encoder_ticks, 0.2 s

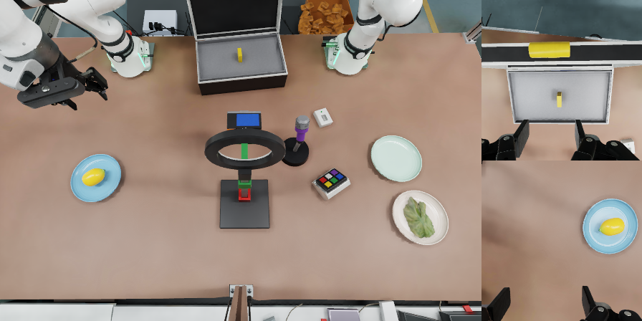R joints 26 -19 -11 -125 -3 106 -3, 441 -416 367, 0 0 -100, 35 -94 0, 84. L joints -66 -5 -35 -101 4 95 74, -75 2 433, 14 -1 -99, -8 100 -2, 57. Camera 820 19 943, -33 -1 -94, 0 100 -1
2349,1833,1922,623,2015,3256,2009,84,1299,1991,1647,900,2096,3132,2893,57

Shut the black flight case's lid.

2349,1833,1922,623,2015,3256,2009,84,1273,2058,1612,962,2139,3094,2814,77
